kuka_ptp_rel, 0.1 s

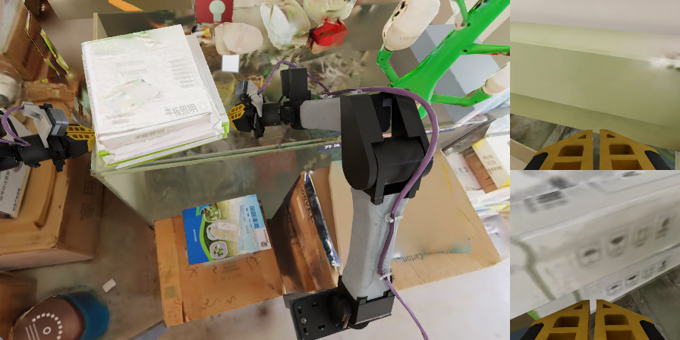R joints -1 132 79 2 -64 -46, 485 -119 39, 29 89 -34, 95 -32 -4, 0. L joints 12 133 84 -16 69 63, 482 206 45, 34 -88 -33, -93 -37 1, 0. Camera 96 -22 615, 37 -20 -91, -23 -97 12

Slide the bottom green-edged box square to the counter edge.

L: PTP_REL {A1 0.02, A2 0.00, A3 0.06, A4 -0.09, A5 0.02, A6 0.06}
